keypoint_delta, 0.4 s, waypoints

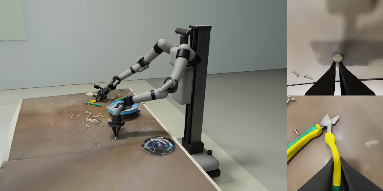R -403 816 2113, -69 69 -23, -32 0 95, 13. L -176 820 1499, -3 96 -29, 100 1 -6, 7. Camera 825, 0 34 94, 100 0 0

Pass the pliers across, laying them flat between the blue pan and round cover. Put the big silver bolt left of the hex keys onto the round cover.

R497490500496500512504500487 L495472500491500500505500500
